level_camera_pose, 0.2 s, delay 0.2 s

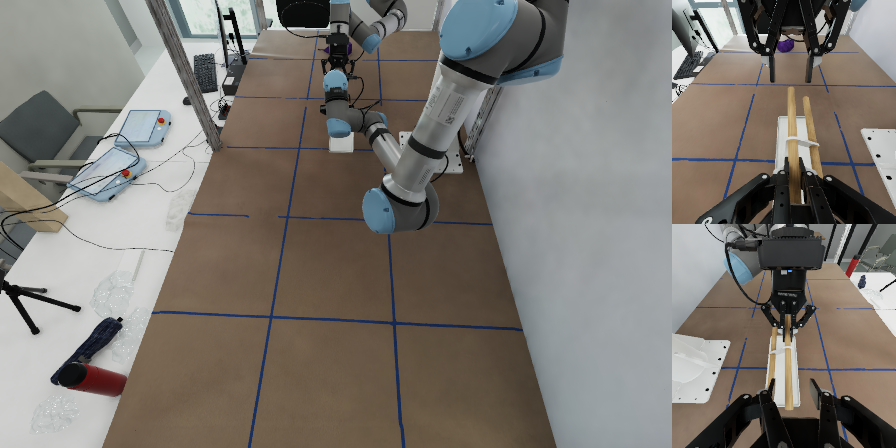R -4 746 1218, -4 82 -58, -100 0 6, 56. L -5 803 1091, 3 82 57, 100 0 -5, 16. Camera 1010, -1 82 57, 100 2 0
R499686554496582442400500506056 L499701523503582557600500495016

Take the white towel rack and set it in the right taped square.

R500692548497582442400500505056 L499701523503582557600500495000
